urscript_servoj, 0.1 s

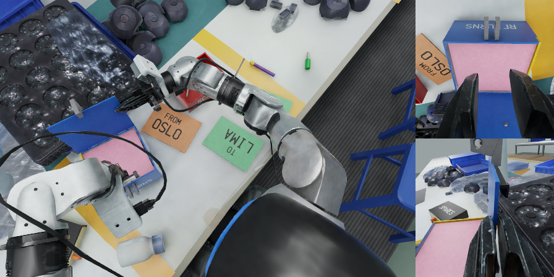R joints -48 -35 18 34 48 6 59, 395 -73 173, 43 90 -1, 89 -42 -14, 3. L joints -116 45 -94 21 0 -69 -69, 289 48 177, 15 -8 -99, 42 91 -1, 25. Camera 102 10 690, 18 -25 -95, -82 -57 0
servoj([-0.8374, -0.6081, 0.3168, 0.5948, 0.8364, 0.1109, 1.0289]) # right
rq_move(246) # right
servoj([-2.0326, 0.7845, -1.6396, 0.3636, -0.0028, -1.2091, -1.1978]) # left
rq_move(178) # left

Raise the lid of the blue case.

servoj([-0.9144, -0.5905, 0.3030, 0.7460, 0.8833, 0.1995, 1.0811]) # right
rq_move(254) # right
rq_move(179) # left
